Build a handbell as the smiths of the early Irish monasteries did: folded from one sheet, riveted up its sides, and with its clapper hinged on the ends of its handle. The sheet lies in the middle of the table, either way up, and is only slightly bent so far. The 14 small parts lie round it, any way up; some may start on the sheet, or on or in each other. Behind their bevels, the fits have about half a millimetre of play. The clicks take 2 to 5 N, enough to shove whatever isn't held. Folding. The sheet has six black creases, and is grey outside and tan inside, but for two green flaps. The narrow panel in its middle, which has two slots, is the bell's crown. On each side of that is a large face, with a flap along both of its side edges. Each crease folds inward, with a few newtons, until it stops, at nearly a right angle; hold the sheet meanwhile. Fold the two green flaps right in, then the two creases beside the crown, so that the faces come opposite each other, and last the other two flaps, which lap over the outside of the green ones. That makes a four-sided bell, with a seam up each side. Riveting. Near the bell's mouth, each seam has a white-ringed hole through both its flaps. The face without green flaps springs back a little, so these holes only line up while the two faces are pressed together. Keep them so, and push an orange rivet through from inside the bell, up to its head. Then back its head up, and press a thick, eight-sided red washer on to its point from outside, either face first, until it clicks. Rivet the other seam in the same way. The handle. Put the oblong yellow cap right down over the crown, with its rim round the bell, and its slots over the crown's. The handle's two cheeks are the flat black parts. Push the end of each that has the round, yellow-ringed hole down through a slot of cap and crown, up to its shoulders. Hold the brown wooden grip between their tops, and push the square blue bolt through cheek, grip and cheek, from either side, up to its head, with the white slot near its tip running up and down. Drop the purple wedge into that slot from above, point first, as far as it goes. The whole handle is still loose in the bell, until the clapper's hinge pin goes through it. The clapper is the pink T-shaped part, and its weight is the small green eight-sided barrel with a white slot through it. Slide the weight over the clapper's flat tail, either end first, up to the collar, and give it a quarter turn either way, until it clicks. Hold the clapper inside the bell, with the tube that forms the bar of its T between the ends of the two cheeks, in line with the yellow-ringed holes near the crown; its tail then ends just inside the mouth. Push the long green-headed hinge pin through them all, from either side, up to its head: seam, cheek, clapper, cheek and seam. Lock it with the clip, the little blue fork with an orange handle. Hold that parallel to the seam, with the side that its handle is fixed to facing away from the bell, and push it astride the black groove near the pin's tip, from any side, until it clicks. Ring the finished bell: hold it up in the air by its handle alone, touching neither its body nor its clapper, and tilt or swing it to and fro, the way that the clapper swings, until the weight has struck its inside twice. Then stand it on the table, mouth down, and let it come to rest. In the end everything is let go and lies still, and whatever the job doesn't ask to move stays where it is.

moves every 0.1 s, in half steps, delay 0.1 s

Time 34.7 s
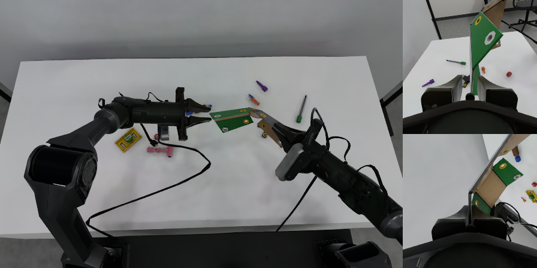C568 R541664321438521576463577448003 L505681338591539512508513401022

L538520500
L523516501
L516512501
L508504503
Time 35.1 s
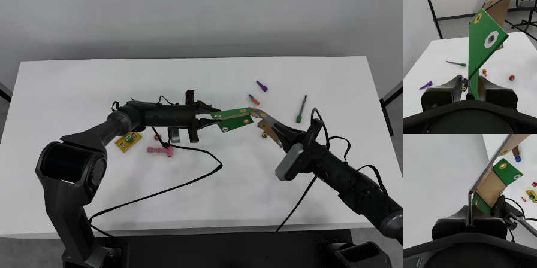C568 R541664322438521576463577448003 L510684338591539513509512401022

L503500502
hold
hold
L501500503503500499478
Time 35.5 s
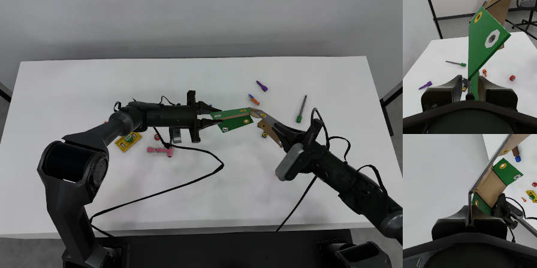C568 R541664322438521576463577448003 L511684338591539513509512401022

L501500503503500499478
L500498500502500501493
L500498500
hold
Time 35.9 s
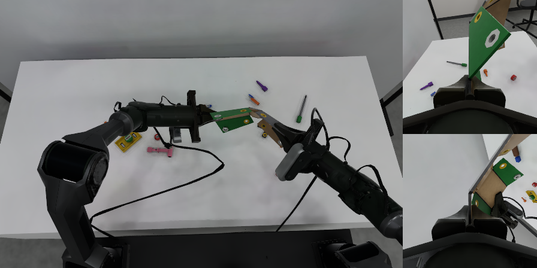C568 R541664322438521576463577448003 L511684338591539514509513401003

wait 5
R498500499500500500518
R498500499500500500519
R500500500498500499512
R502506501 L502492497
R502508501 L502492497
